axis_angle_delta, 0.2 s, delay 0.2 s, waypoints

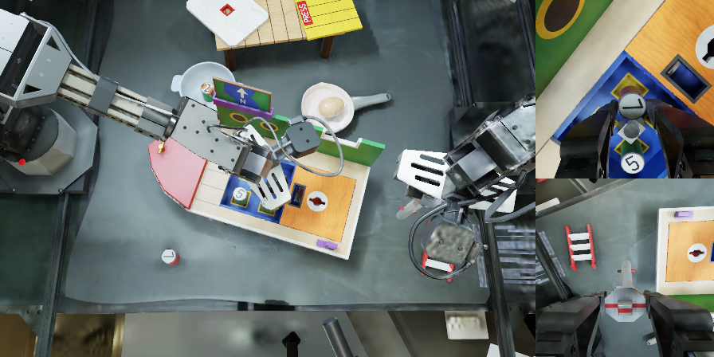R -154 -231 218, -1 0 -100, 33 94 -1, 38. L -74 4 65, 16 -30 -94, -89 -46 0, 27. Camera -313 20 825, 30 -1 -95, 0 -100 1

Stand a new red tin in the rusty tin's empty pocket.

right position: -0.1 0.0 0.0; rotation: 0.17 -0.71 0.68 0.8; gripper: 2.8
left position: 0.4 0.0 0.0; rotation: -0.92 0.25 0.30 0.8; gripper: 1.6
